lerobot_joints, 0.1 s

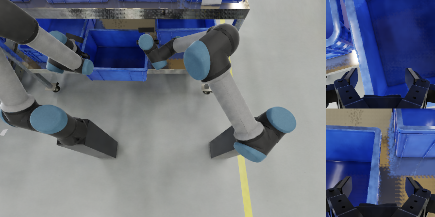R joints -138 -33 78 -171 -116 31, 610 107 -174, 69 4 -72, 4 -100 -1, 76. L joints -193 -65 138 -185 -82 5, 506 535 -192, 39 5 -92, -25 -95 -16, 68. Camera -225 9 685, 38 0 -92, 0 -100 0
{"right_j1.pos": -137.9, "right_j2.pos": -33.4, "right_j3.pos": 78.3, "right_j4.pos": -171.4, "right_j5.pos": -115.7, "right_j6.pos": 31.4, "right_grip.pos": 90, "left_j1.pos": -192.9, "left_j2.pos": -65.0, "left_j3.pos": 137.8, "left_j4.pos": -185.0, "left_j5.pos": -82.5, "left_j6.pos": 5.0, "left_grip.pos": 80}

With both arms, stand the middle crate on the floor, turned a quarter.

{"right_j1.pos": -138.8, "right_j2.pos": -28.4, "right_j3.pos": 67.6, "right_j4.pos": -161.1, "right_j5.pos": -115.7, "right_j6.pos": 34.9, "right_grip.pos": 78, "left_j1.pos": -185.1, "left_j2.pos": -64.7, "left_j3.pos": 131.1, "left_j4.pos": -176.1, "left_j5.pos": -88.7, "left_j6.pos": -3.4, "left_grip.pos": 80}
